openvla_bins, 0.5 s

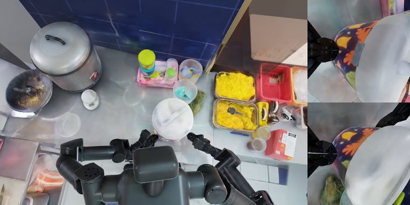R 237 218 1347, -48 -29 83, 47 -88 -4, 0. L 18 232 1354, 55 -21 81, 76 52 -38, 0. Camera 1452, 1 -31 -95

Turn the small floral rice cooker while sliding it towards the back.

118 129 122 123 127 147 0 118 115 128 137 129 148 0
